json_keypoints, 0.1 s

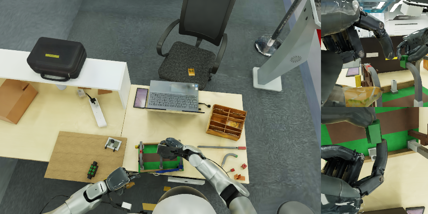R 392 45 167, -30 66 -68, 91 41 0, 21, tips 28 112 124, 18 140 134, 2 107 74, -19 110 78, -39 109 74. L 235 164 192, 29 -58 -76, -63 48 -60, 43, tips 55 -107 118, 61 -156 130, 28 -105 68, 7 -114 72, -12 -119 68. Camera 74 43 1320, 46 1 -89, 5 -100 1
{"right": {"points": [428.4, -34.4, 249.1, 373.7, 36.9, 167.0, 410.9, 53.6, 166.8], "thumb": [28.0, 112.1, 124.0], "index": [18.0, 139.9, 134.2], "middle": [2.0, 107.1, 74.0], "ring": [-19.5, 110.0, 77.8], "little": [-39.5, 108.6, 74.2]}, "left": {"points": [200.4, 232.8, 283.8, 215.5, 178.8, 173.1, 255.3, 148.6, 211.0], "thumb": [55.2, -106.9, 118.1], "index": [60.7, -156.2, 129.5], "middle": [28.4, -105.2, 67.6], "ring": [7.3, -114.3, 72.1], "little": [-12.4, -119.5, 68.2]}}

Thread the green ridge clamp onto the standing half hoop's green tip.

{"right": {"points": [422.9, -35.8, 248.9, 377.4, 39.9, 167.0, 395.7, 48.1, 166.9], "thumb": [27.9, 111.9, 124.1], "index": [18.0, 139.8, 134.2], "ring": [-19.5, 110.0, 77.7]}, "left": {"points": [200.3, 232.7, 283.8, 216.2, 178.1, 174.0, 254.1, 149.2, 210.2], "thumb": [55.2, -106.6, 118.2], "index": [60.8, -156.5, 129.5], "ring": [7.3, -114.3, 71.9]}}
